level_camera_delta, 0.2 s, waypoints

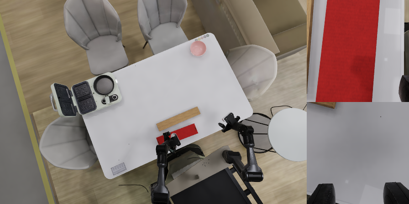R 489 1345 55, -29 91 29, 76 4 65, 41. L 121 1345 -76, 38 91 19, 38 3 -92, 82. Camera 1497, -1 99 15, 100 1 0

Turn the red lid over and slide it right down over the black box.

R510493510502506495499 L491491493501500500501
